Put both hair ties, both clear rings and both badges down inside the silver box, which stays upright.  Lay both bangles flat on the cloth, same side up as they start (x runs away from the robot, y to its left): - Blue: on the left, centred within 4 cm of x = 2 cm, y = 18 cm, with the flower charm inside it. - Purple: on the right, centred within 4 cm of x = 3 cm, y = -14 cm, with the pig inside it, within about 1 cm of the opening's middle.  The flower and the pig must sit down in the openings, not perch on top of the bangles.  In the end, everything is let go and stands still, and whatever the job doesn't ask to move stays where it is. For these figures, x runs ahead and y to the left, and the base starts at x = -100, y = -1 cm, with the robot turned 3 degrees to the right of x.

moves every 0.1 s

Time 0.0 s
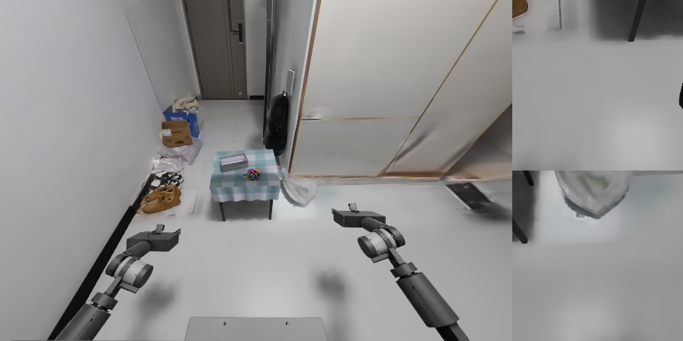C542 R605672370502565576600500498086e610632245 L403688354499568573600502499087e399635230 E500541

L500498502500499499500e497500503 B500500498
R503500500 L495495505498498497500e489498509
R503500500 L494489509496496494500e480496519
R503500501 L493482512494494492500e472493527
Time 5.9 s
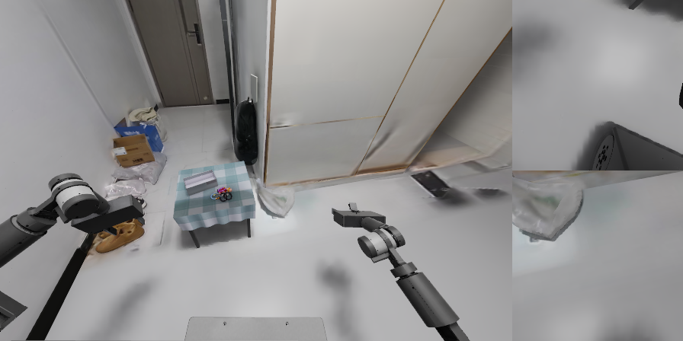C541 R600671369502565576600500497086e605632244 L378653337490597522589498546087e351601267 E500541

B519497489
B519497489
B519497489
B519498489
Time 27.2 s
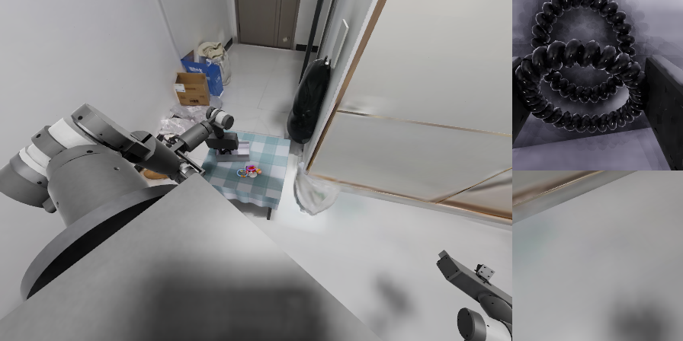C556 R671664271552565555573500432086e592626174 L459693410504599513599497490049e429616338 E542556

hold
hold
L500500500500501500514
L500499500500501500509
hold
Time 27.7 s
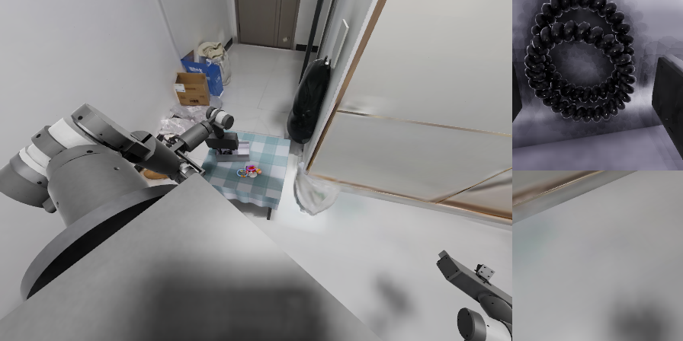C556 R671664271552565555573500432086e592626174 L459693410504599513599497490060e429616338 E542556

hold
hold
hold
L502488500e500499502
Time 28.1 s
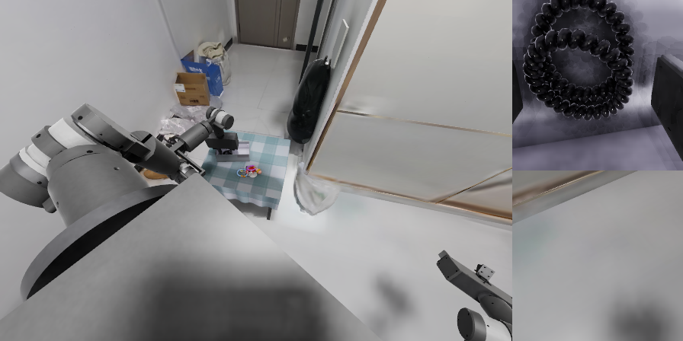C556 R671664271552565555573500432086e592626174 L459692410504599513599497490059e429615338 E542556

L505463499e501497504
L506446497e501495507
L503456497e500496506
L500482498e500498502
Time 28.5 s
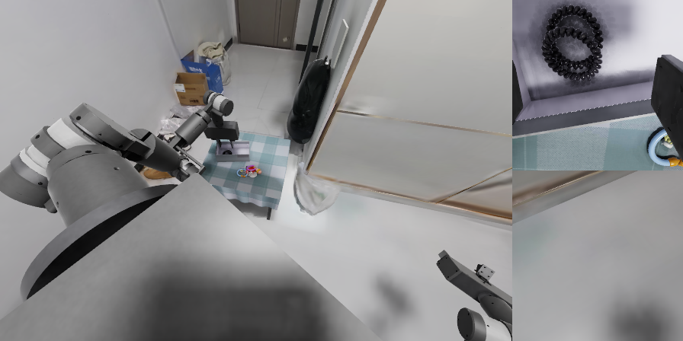C556 R671664271552565555573500432086e592626174 L461674409505599513599497489059e429614340 E542556

L500497499
hold
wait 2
L519504490499500501500e511503496
L563507466499501501500e537508487
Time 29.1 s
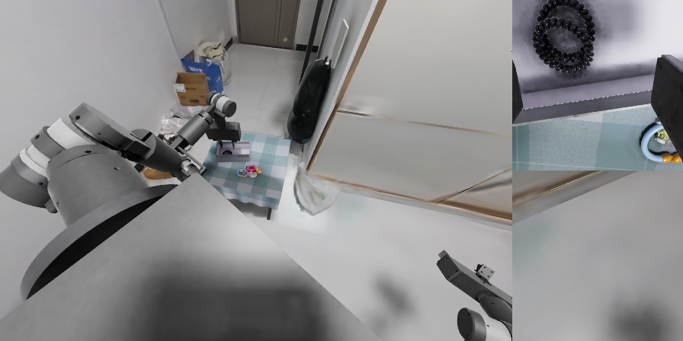C556 R671664271552565555573500432086e592626174 L468675405503599513599498490059e433615339 E542556

L594500450e554510478
L578494458501502499500e546505481
L533495483e519501491
L506499497
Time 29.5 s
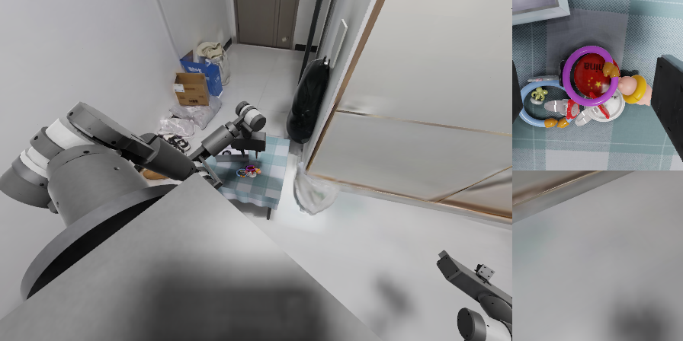C556 R671664271552565555573500432086e592626174 L493674392505599513599497488059e448617333 E542556

hold
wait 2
L502514500e500502497
L505542498e501505491
L505547496500501500500e501506489
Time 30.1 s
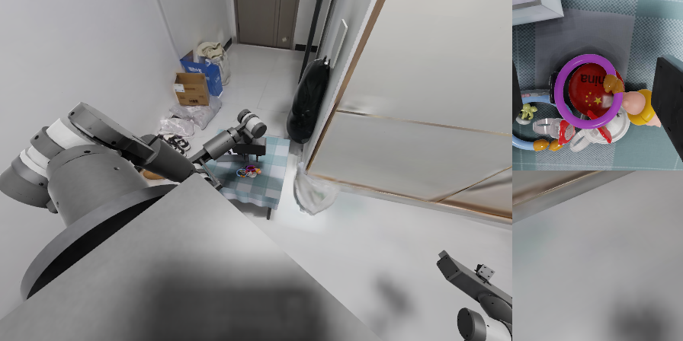C556 R671664271552565555573500432086e592626174 L494684392504599513599497488059e448618331 E542556

L502523496e501503495
L501503499
hold
hold
hold
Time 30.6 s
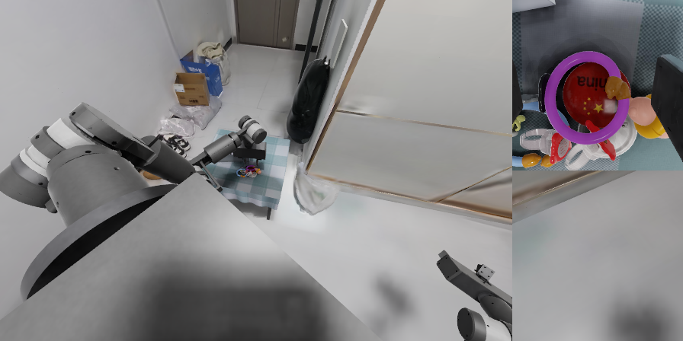C556 R671664271552565555573500432086e592626174 L494688391504599513599497487059e448618331 E542556

L499503498492500503507
L498506496484500505507
L501508499491500502500
L501510502
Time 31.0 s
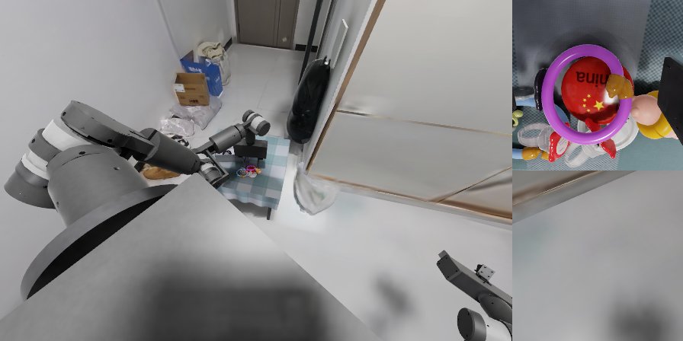C556 R671664271552565555573500432086e592626174 L494691391501600500599500487065e452613337 E542556

L500513500
L500511500
L500507500
L500505500
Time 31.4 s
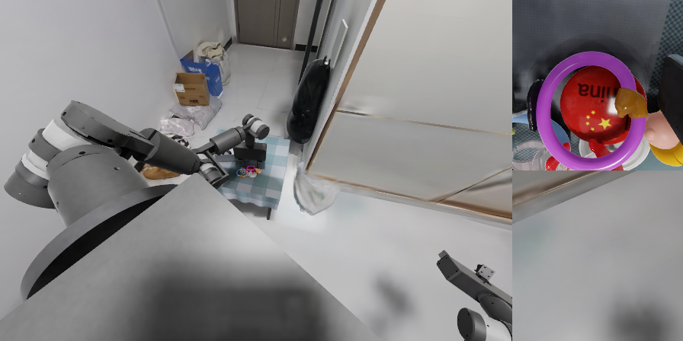C556 R671664271552565555573500432086e592626174 L493695390500600500599500488065e452613337 E542556

L500502500500500500495
L500500500500500500495
L500500500500500500490
L500500500500500500490
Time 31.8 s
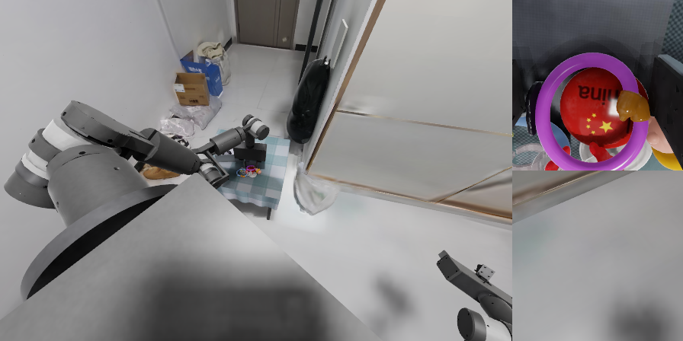C556 R671664271552565555573500432086e592626174 L493695390500600500599500488056e452613337 E542556

L500500500500500500490
L500500500500500500490
L500500500500500500490
L500500500500500500495
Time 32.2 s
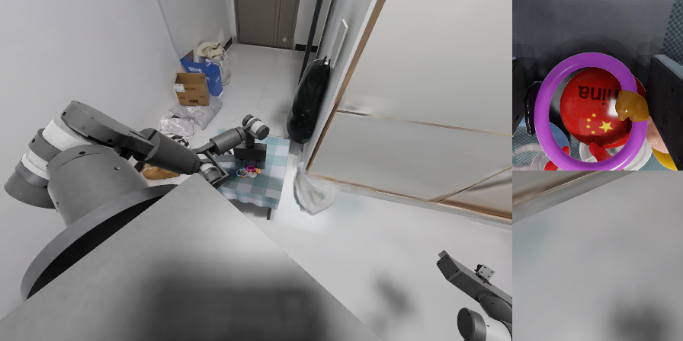C556 R671664271552565555573500432086e592626174 L493695390500600500599500488054e452613337 E542556

L500500500500500500495
L500494500500500500495
L500488500500500500505
L500487500
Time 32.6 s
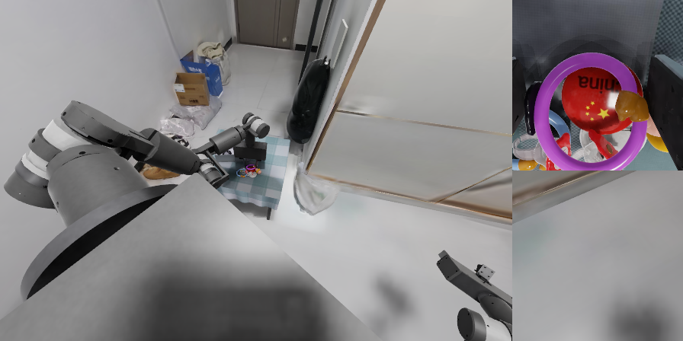C556 R671664271552565555573500432086e592626174 L494692390500600500599500487054e452613337 E542556

L500487500
L500486500
L500486500
L500490500
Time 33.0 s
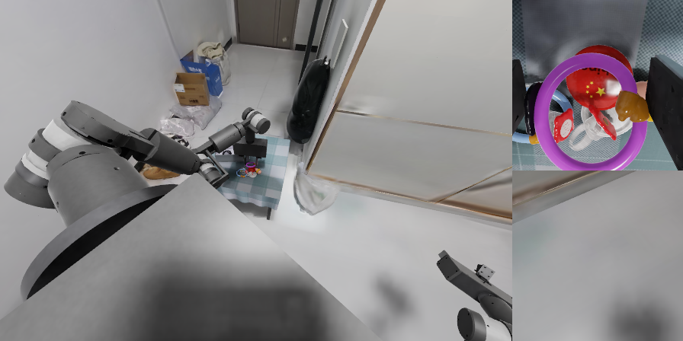C556 R671664271552565555573500432086e592626174 L494687390500600500599500487054e452613337 E542556

L500496500
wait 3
L501500500e501499501
L504499499501499501500e502499501
L507499498502496502500e502498502
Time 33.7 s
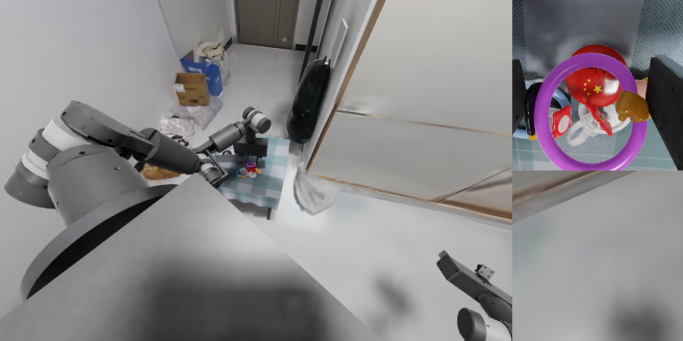C556 R671664271552565555573500432086e592626174 L495686390499600501599501490054e453612337 E542556

L509499497502494502500e503498502
L512499497503494502500e504498502
L514499496505493503500e504498502
L515500494505492503500e504498502
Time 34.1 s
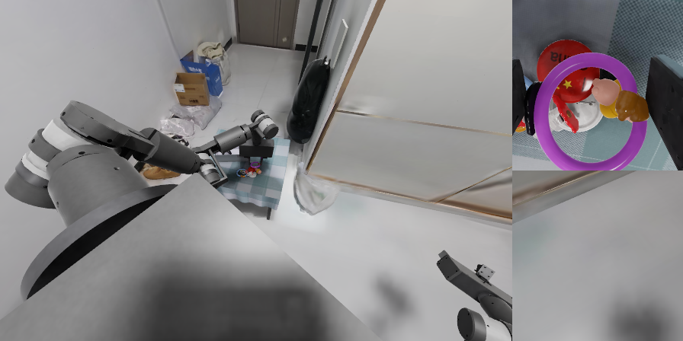C556 R671664271552565555573500432086e592626174 L500685388495600506600505501054e454612338 E542556

L517500493506491502500e505498502
L518499492507490502500e505498502
L517500490507491501500e505497502
L517501489507491501500e505498501
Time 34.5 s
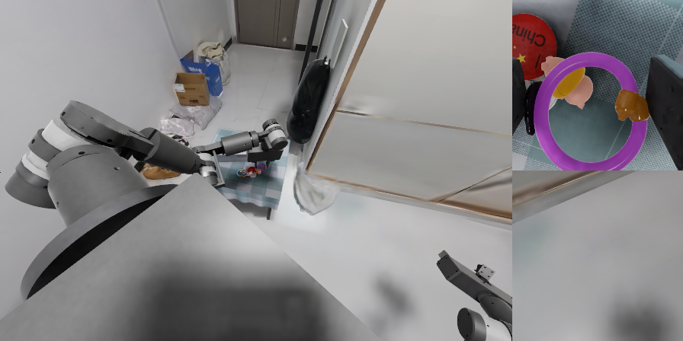C556 R671664271552565555573500432086e592626174 L508685384491598515598507518054e456611339 E542556

L516502489506491500500e507497501
L514502489506492500500e505498501
L513501489507492500500e505498501
L511501490506493499500e504499500
